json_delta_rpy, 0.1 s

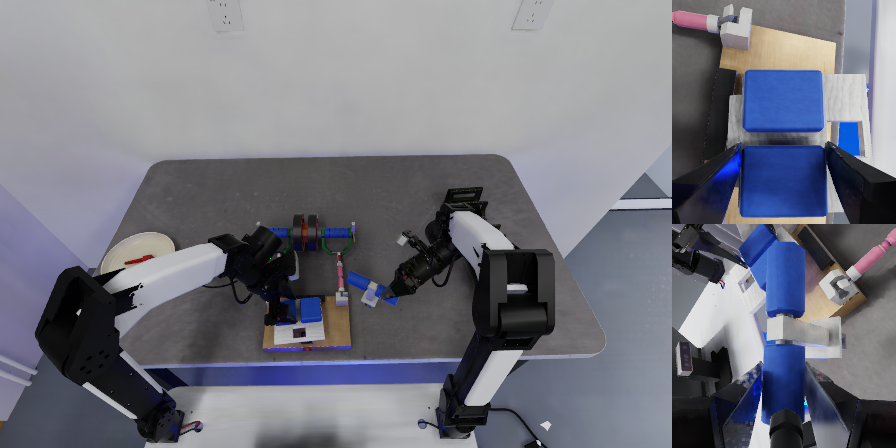R 232 -171 144, -28 75 -60, 62 -33 -71, 28. L 223 46 94, -11 -48 -87, -97 -12 19, 62. Camera -126 -53 815, 64 -1 -76, -1 -100 0

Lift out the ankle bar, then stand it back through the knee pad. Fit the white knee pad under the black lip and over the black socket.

{"right": {"position": {"x": -0.3, "y": -0.5, "z": -0.1}, "grip": 0.00}, "left": {"position": {"x": -0.9, "y": -2.6, "z": -2.8}, "rotation": {"roll": 0.1, "pitch": 0.0, "yaw": -0.8}, "grip": 0.24}}
